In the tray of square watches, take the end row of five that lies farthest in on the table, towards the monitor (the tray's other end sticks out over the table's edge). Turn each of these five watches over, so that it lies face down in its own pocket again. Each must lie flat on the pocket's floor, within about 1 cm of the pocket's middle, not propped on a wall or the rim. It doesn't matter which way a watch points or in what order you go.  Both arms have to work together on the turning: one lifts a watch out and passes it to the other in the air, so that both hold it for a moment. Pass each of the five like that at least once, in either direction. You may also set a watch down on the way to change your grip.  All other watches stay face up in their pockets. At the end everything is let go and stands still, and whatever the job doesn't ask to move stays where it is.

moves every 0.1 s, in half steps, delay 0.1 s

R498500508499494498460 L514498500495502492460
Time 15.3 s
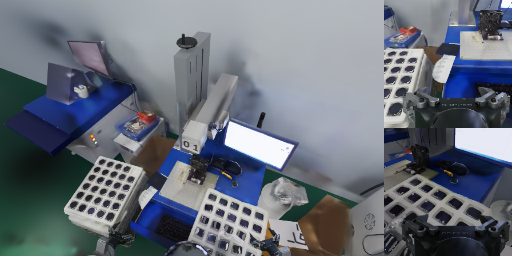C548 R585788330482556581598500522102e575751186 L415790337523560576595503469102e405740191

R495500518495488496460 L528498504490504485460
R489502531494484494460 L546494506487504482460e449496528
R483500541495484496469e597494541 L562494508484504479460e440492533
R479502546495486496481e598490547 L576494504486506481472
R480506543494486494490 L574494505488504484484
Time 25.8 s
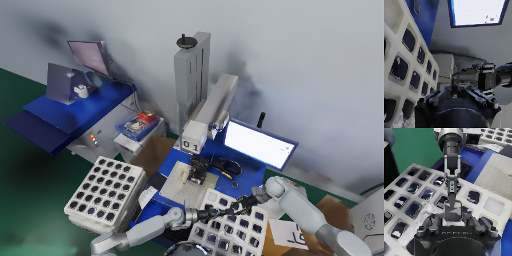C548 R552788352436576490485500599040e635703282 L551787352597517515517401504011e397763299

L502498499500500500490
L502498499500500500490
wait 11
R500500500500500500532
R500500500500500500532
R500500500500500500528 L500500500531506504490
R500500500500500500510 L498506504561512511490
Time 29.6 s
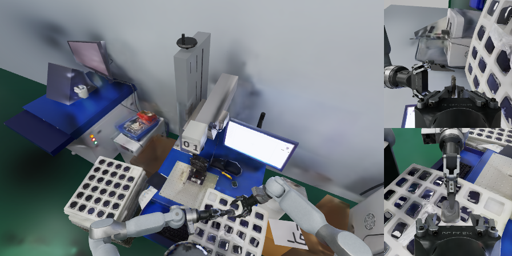C548 R552788352436576490485500599069e635703282 L552787351597517515484599497011e394750312

L496502505
hold
hold
hold
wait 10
R501502497500500500485
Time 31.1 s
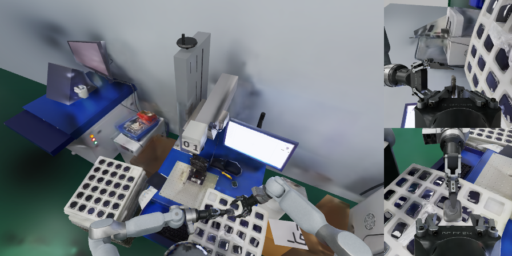C548 R552788352436576490485500599069e635703282 L551787352597517516483599497011e394750312

R501502497500500500485
R501502497500498500460
R499502498500498500460
R499502498500500500460
R499502498499500498462
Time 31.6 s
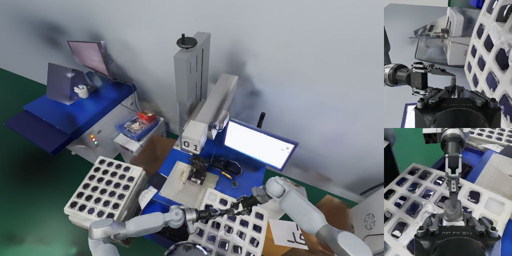C548 R552788352436576490484500599039e635703282 L551787352597517516483599497011e394750312

R499502498499500498462
R499500498500500500462
L500500500500500500523
L500500500500500500523
R499502510 L485496498500500500519
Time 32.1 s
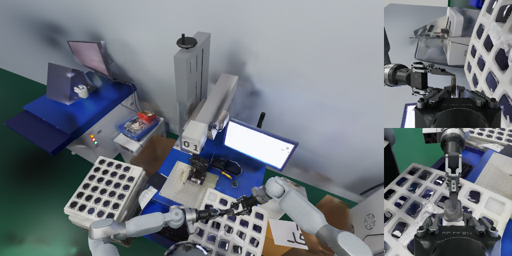C548 R552789352436576490485500599039e635703283 L551787352597517516483599497027e392749311

R498502523500504500490 L469494496500500500506
R490506544500512496490 L458494493
R482508561501518494490 L458492486
R468510565501518494490 L470494486
R464516563500518496490 L484496489
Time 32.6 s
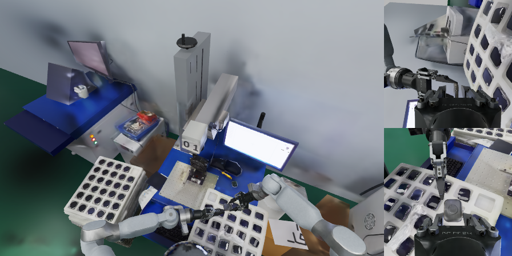C548 R549791362439579497495501600039e632704289 L542786352597517517483599497032e387746308

R460518561501518497490 L492498491
R461522558500518496490 L496500493
R458526553500518496490 L498500494
R456526551500518496490e476532537 L500500493
R474516530501510497490e486526518 L500502493
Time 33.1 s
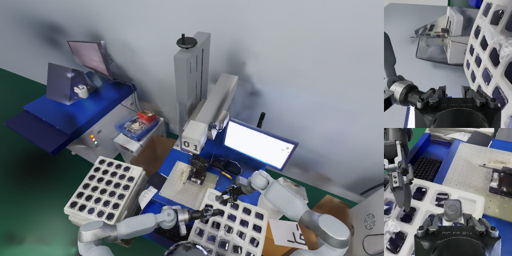C548 R539797376443582506511501599039e627707299 L541785351597517517483599497032e385745307

R477516527502512499490 L501502494
R480522529501518497490 L500502496
R473524521500516496490
R481514514501510497490
R485510510499508498490
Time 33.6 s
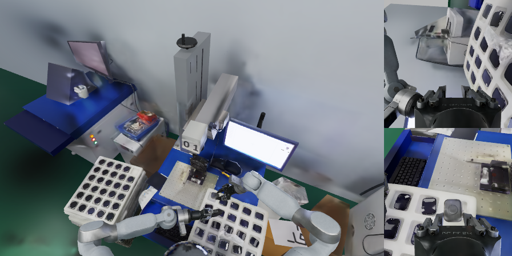C548 R534803381446583512522500597039e624712302 L541785351597517516483599497032e385745307

R490514511501512497490
R489514509501512497490
R490510504499508498490
R492506505500506500490
R494506506502508499490e499488506
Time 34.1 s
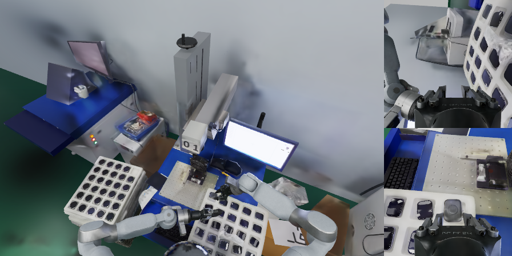C548 R532806383449585517531500595039e623713304 L541785351597517516483599497032e385745307

R497508502501510497490e499486506
R497510499501508497490
R496508500499508498490
R497504499
R497498502
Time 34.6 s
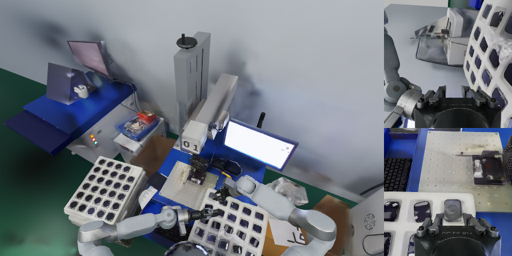C548 R532809383452586520537499593039e622713304 L541785351597517516483599497032e385745307

R498496504
R499496503
R499496503
R499496503
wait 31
R500510500
R502518499
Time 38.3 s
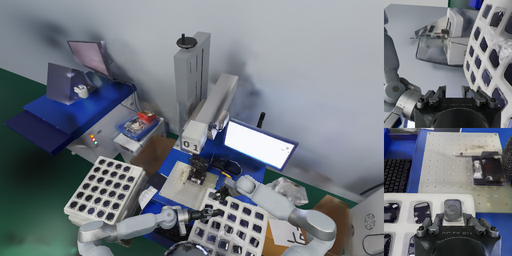C548 R532808384452585520538499593040e622713305 L541785351597517516483599497032e385745307

R502526496
R502530496
R501526497e495492510
R501520497e495486510
R503510501
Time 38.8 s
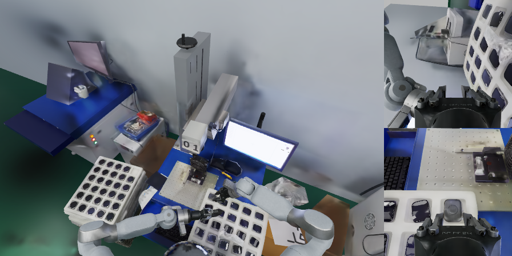C548 R532813383452585520538499593040e621713305 L541785351597517516483599497032e385745307

R503506501
R500504500500498500514
R500502500500498500506
Re497482507
R501500497e497480507
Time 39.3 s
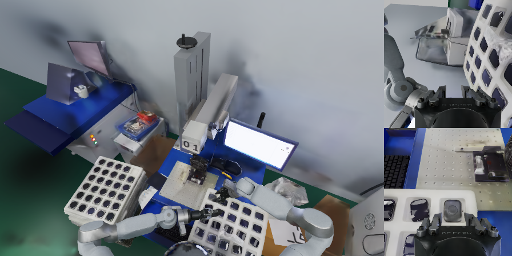C548 R532813384451585520537500593046e621712306 L541785351597517516483599497032e385745307

R503494501
R500486500
R502478496
R505472492
R519472488501500502506e515470483
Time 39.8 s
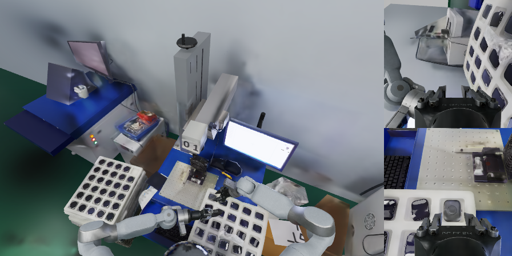C548 R533810383452586520537499593045e622708305 L541785351597517516483599497032e385745307

R532476483501500502506e522468474
R546492478500500500505
R540500477
R534504479
R525502484
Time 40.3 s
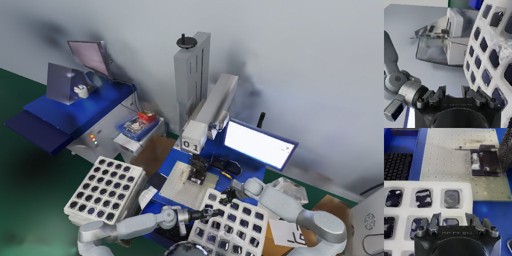C548 R542807380452585521537498593051e626704300 L541785351597517516483599497032e385745307

R514502489
R512502490
R512502490498500501500
R512504490
R509504492
